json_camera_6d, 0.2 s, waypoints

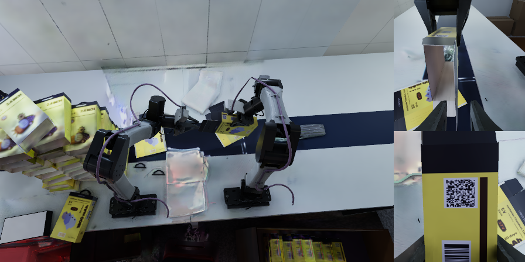R 157 -48 898, -56 39 73, 1 -88 47, 44. L -5 -28 882, 98 11 16, -2 88 -47, 20. Camera 968, -1 -46 -89
{"right": {"position": [0.157, -0.048, 0.898], "rotation": [-0.830, -0.269, -0.489, 0.007, -0.881, 0.473], "gripper": 0.044}, "left": {"position": [-0.005, -0.028, 0.882], "rotation": [0.191, -0.455, -0.870, -0.020, 0.884, -0.467], "gripper": 0.020}}

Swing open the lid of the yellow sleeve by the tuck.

{"right": {"position": [0.157, -0.047, 0.898], "rotation": [-0.830, -0.266, -0.490, 0.004, -0.882, 0.472], "gripper": 0.033}, "left": {"position": [0.007, -0.028, 0.893], "rotation": [0.200, -0.466, -0.862, -0.005, 0.879, -0.477], "gripper": 0.020}}
